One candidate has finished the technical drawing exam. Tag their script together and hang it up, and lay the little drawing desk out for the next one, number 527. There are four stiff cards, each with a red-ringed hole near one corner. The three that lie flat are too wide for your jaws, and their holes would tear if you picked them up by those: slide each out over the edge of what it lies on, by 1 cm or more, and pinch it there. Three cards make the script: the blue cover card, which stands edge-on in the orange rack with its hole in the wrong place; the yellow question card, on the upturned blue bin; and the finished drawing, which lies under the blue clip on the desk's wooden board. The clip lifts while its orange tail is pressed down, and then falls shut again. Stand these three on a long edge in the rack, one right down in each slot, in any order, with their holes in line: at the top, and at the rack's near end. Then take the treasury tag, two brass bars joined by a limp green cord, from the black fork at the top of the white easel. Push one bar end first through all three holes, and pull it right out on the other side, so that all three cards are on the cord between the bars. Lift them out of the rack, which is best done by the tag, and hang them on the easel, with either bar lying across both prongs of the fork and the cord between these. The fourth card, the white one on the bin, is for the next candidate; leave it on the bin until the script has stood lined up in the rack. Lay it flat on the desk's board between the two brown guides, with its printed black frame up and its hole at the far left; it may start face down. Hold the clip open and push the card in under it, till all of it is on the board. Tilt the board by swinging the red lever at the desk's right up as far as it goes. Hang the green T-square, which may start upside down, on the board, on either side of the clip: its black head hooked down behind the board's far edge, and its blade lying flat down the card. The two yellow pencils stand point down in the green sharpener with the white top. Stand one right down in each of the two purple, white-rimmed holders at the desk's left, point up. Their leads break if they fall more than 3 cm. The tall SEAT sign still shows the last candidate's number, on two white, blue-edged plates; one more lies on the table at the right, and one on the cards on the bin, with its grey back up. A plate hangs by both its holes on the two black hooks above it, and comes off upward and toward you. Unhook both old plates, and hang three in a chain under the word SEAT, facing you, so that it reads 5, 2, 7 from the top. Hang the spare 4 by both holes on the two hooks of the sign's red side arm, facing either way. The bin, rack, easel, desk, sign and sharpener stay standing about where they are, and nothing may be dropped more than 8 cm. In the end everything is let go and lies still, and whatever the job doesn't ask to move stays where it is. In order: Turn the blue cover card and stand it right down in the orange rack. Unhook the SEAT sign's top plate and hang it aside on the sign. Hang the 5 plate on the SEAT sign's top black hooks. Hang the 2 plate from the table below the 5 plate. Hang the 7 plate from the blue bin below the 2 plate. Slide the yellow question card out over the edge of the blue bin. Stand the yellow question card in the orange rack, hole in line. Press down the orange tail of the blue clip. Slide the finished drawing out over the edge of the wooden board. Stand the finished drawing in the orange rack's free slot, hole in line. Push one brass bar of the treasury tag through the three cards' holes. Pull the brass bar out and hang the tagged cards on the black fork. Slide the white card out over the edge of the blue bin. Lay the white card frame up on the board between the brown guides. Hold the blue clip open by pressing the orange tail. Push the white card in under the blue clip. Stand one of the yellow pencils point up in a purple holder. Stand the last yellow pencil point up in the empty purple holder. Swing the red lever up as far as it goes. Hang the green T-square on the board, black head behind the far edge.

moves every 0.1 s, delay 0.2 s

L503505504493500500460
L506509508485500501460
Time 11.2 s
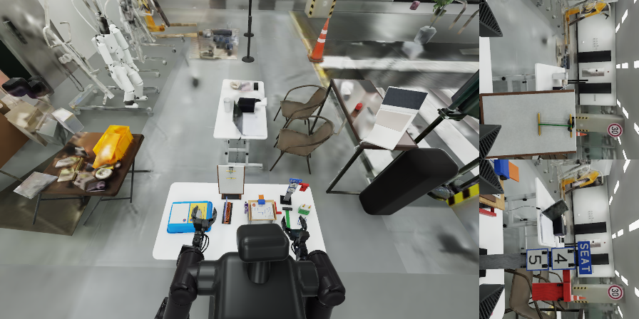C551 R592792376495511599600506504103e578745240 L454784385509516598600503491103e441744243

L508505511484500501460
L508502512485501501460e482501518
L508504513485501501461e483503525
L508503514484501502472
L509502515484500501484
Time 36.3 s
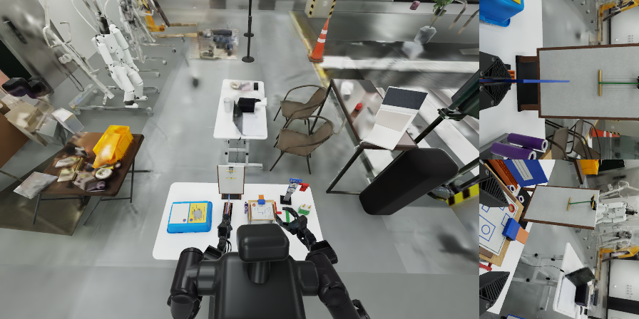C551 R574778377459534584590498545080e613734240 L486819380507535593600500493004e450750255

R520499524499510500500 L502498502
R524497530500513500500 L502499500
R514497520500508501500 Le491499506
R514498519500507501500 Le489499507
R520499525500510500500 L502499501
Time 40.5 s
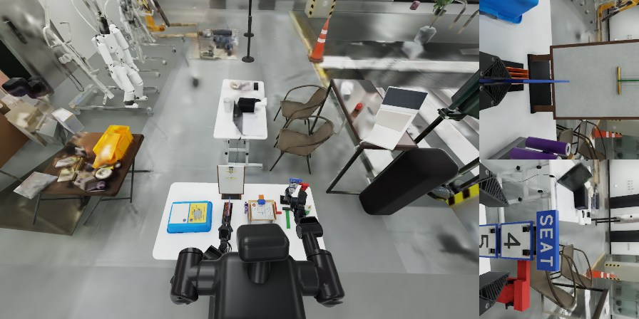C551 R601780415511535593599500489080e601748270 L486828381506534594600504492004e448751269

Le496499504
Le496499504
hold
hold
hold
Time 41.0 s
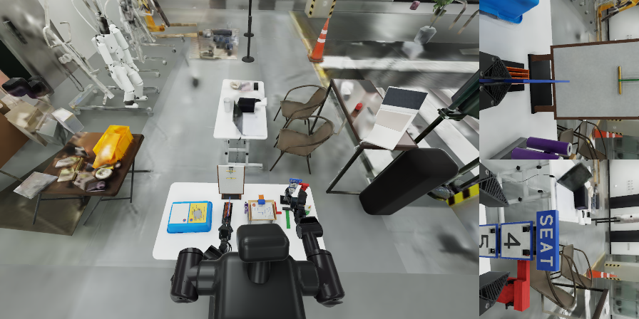C551 R601780415511535593599500489080e601748270 L486829381506534594600504492004e448751270

L500500500500499500514
L500500500500500500508
L500500500500500500506
hold
hold
hold
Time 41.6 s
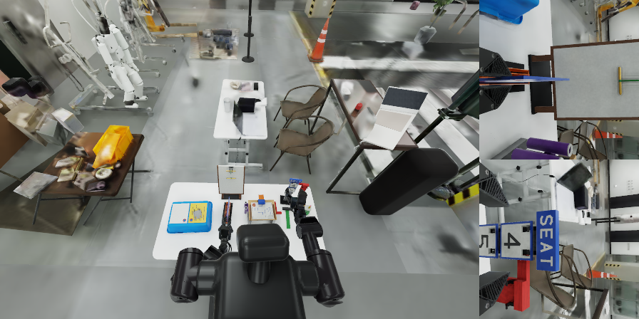C551 R601780415511535593599500489080e601748270 L486829381506534594600504492011e447751270

R501502506 L500496489
R502503511 L500493481
R502502512501501500500 L501495476
R501500509 L501497481
R499503509 L500499490
R500502510e504498511 L500501496
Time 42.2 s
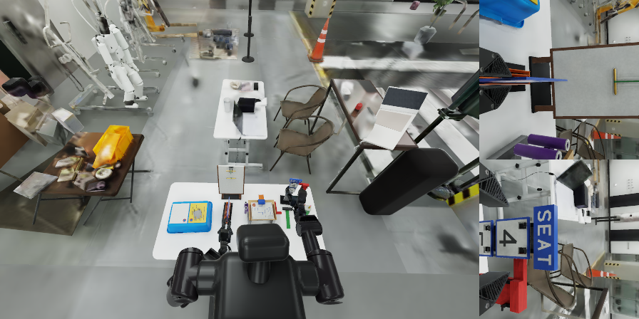C551 R602782419511534593599500488080e601748273 L486826375506534594600504493011e444750266

R500502510e506497511
R501500507
R501500504
R500500502500501500463
R500500501500501500463
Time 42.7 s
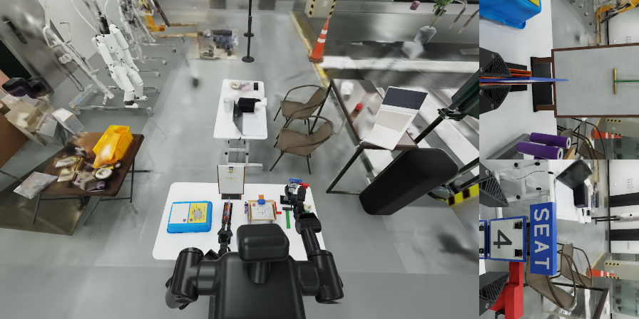C551 R602783423512534593599500488080e601747277 L486826374506534594600504493011e443750264

R499499500500500500470
R499500500500500500487
R499500500500500500488
R499500500500500500488
R500500500500500500488
R500499499497500501490
R501498498494500501490
R502496498493500501490
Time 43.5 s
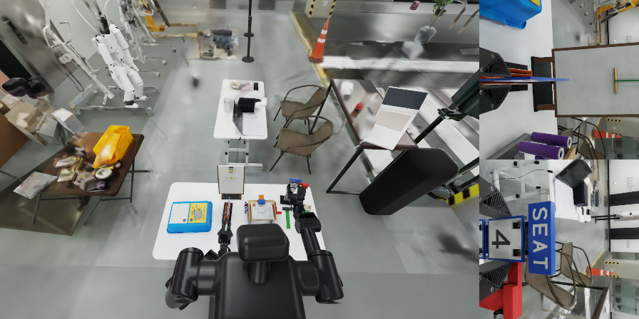C551 R603783423512535593599500487056e601747278 L486826374506534594600504492011e443750264

R503495498493500500490
R503495498493500500490
R502495499494500500490 Le496499504
R502495500495500500490 Le495499504
R501495500496500500490 L500498502
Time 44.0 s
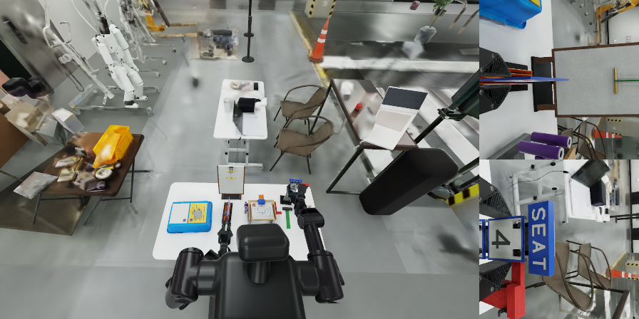C551 R602783421511547587599500487056e603746280 L486826374506534594600504492011e443750264

R501495501
R501496501
R502498500
R502499500
hold
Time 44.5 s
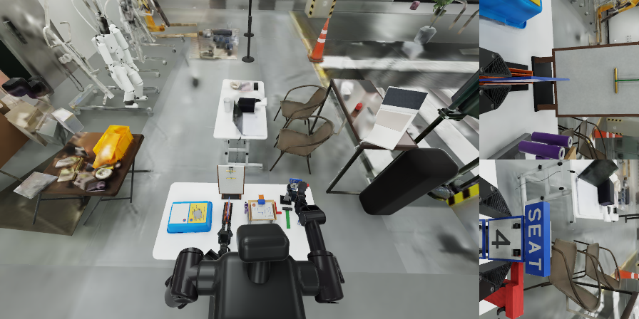C551 R602782421511551585599500488056e604745282 L486826374506534594600504492011e442750265

hold
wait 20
R499499499499500501490
R498499499498500501490
R499498498
R499496498499500500490
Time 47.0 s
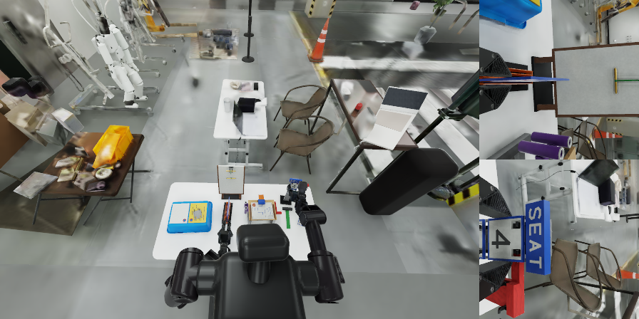C551 R602782420511553584599500487056e604745282 L486826374506534594600504492011e442750265

R499498496
R499498495
R499499494
R499500493
R499500496
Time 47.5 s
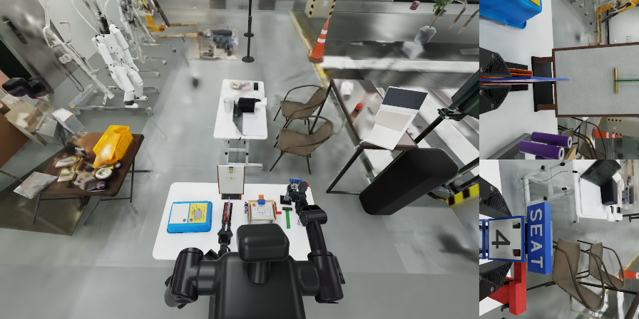C551 R602781419511554584599500487056e604745281 L486826374506534594600504492011e442750265

hold
hold
hold
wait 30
R502501492 L486495501495500499540
R504503484499500500490 L473490503490499499540
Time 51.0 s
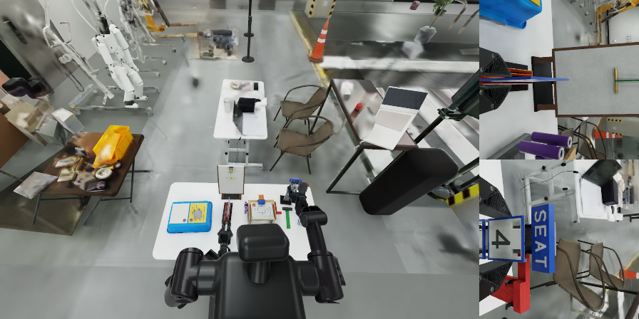C551 R602781417511554584599500487056e605746279 L486826374506534594600504492011e439749265

R507506479 L464484504490499500540
R505504486498500500490 L478488502494500500540
R515510492 L477489502494500500528
R527513496 L472490501490499500517
R536519493 L463484505490499501506
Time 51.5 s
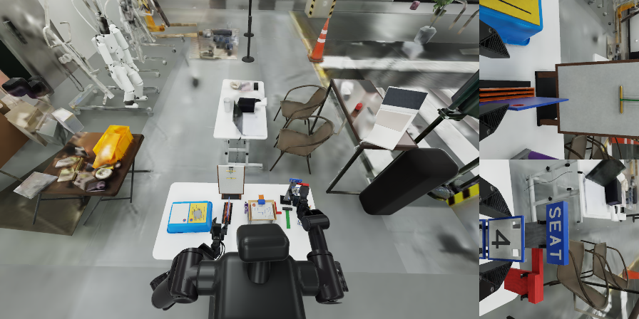C551 R603782411510555583599501488056e606745275 L475822376505547588600502493066e427743264

R524513495 L477488504494500500500
R521512497 L477489503494499500500
R522512500 L473490501490499500500
R530516499 L463483506490499501500
R520511499 L476487507495500501500
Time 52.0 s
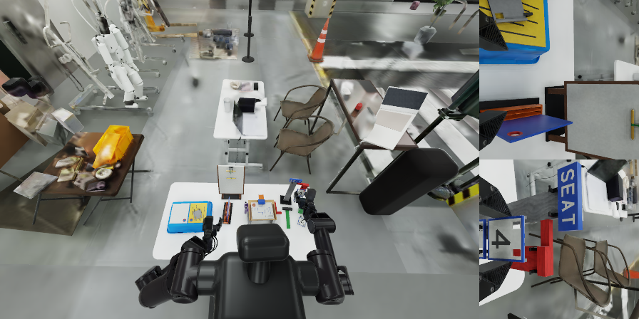C551 R615788410510555583599501488056e610744272 L462818376504561579600500495077e415735266

R510505503 L476487506494500501500e487487504
R502501509 L473490502490499499500e485483506
R502499513 L463482508490498500500
R501498510 L476488506494500501500
R501498505 L475487508494500501500
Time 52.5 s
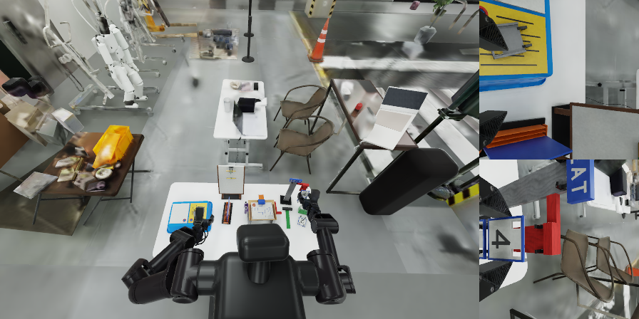C551 R621792411510556582599500487056e612743274 L448813378503574567600499497077e405726270

L474492504490499500500
L468487511492498501500
L476490509495499501500
L485500508495499500500
L491508508494499500500
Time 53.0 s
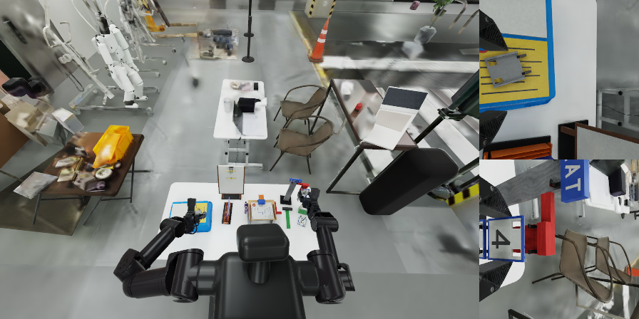C551 R622791413510555583599500487056e612742276 L435808381501583555600500498077e401720277

L495509509495499500500
L498507508496500499500
L498506506496500499500
L498506505497499500500
L499506505497499500500
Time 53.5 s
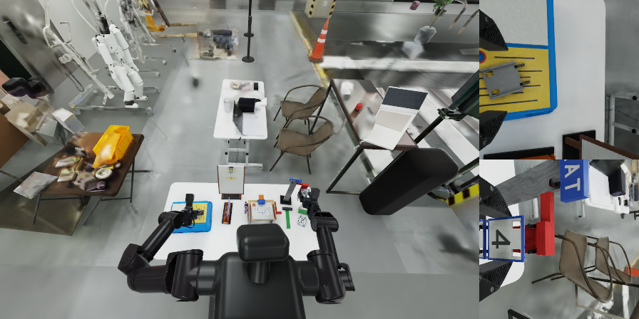C551 R622791413510555583599500487056e612742276 L432811383501588548600500499077e402721282

L498507503497500499500
L498505504497500499500
L498503502
hold
hold
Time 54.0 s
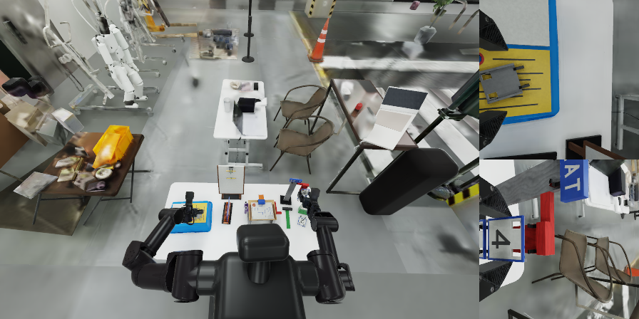C551 R622791413510555583599500487056e612742276 L431814385501590544600499499077e404722287

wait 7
R500500504
R500500508
R500499509
R500499508
R500500507
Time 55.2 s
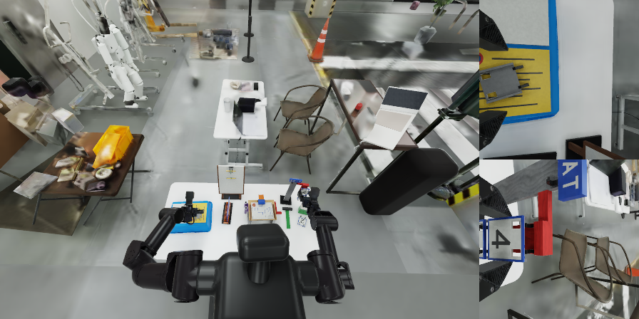C551 R622791415510555583599500487056e612742277 L431814385501590543600499499077e405723287

R500500506502500500490
R500500506505500499490
R499503505506500499490
R499505504506500500490
R499507502506500500490
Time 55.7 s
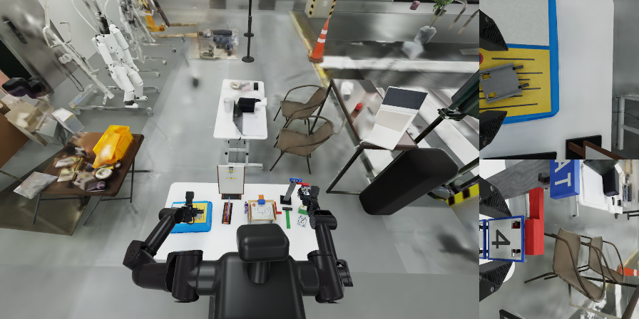C551 R623790419511550586599499488056e611743279 L431814385501590543600499499077e405723287

R499509500506500500490
R499510499506500500490
R499508499503500500490
R498505498
R499501499
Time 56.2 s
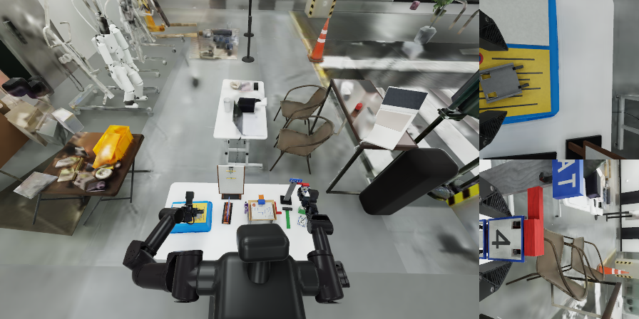C551 R623792420512540591599499488056e608744278 L431814385501590543600499499077e405723287

hold
R499502499
R499502499
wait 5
R500500500500500500525
R500500500500500500525
R500500500500500500521
R500500500500500500509
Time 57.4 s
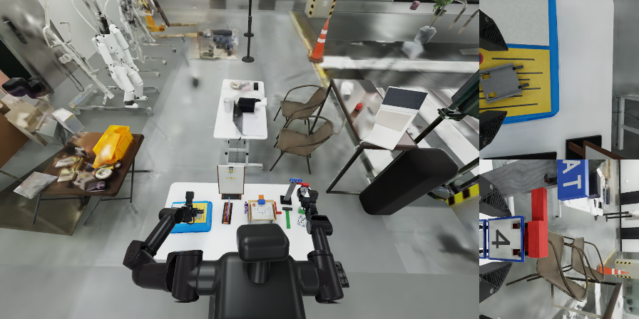C551 R623793420511540591599499488065e608744278 L431814385501590543600499499077e405723287

hold
hold
hold
hold
R499495489
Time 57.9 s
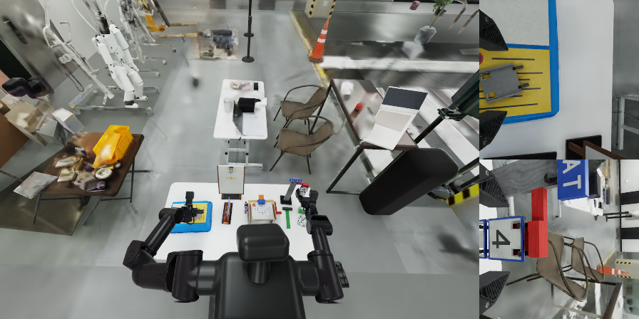C551 R623793420511540591599499488079e608744278 L431814385501590543600499499077e405723287

R498490478
R500507478501499500500
R501523485502499500500
R501526490501499500500
R499521495
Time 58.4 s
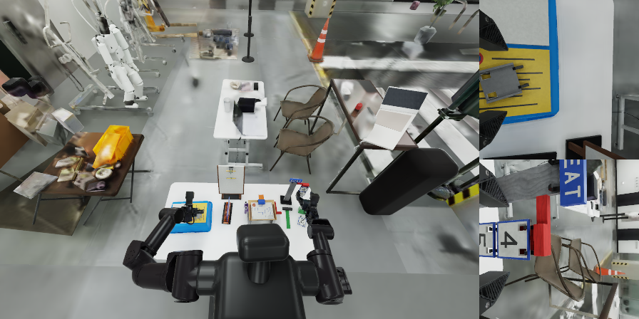C551 R622794414511538592599499488079e608745272 L431814385501590543600499499077e405723287

R501517499502499500500
R499515501
R499512502
R499508503501499500500
R500506502
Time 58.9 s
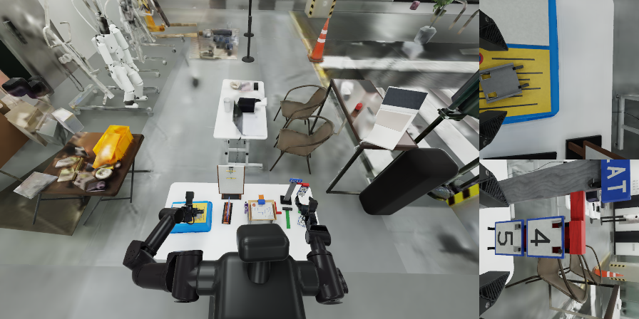C551 R622803412510536593599500490079e605746273 L431814385501590543600499499077e405723287

R500506501
R500506502502500500500
R499506502
R499505502
R499500502
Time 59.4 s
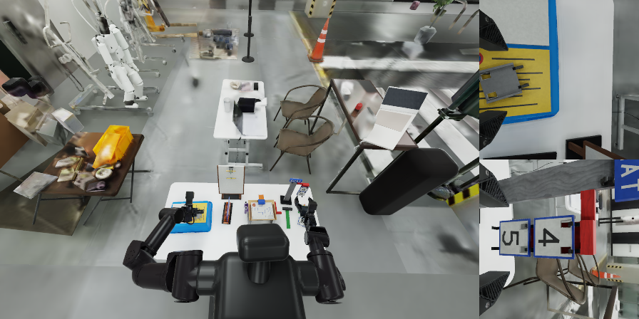C551 R622806412509535593600500491079e604746275 L431814385501590543600499499077e405723287

R500498502
R500498502
R500499502
R500498502
R499499501
hold
